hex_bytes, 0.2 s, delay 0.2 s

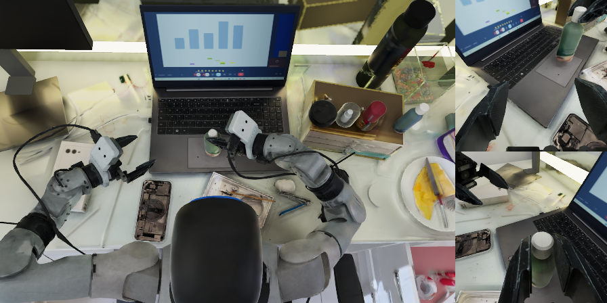R -7 704 302, -88 33 35, 37 0 93, 19. L -161 725 269, 74 32 59, 63 -1 -78, 67. Camera 839, 4 94 35, 100 -4 0

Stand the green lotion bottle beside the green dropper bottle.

7CD8E657268C803888F2E8008008008008008002DB
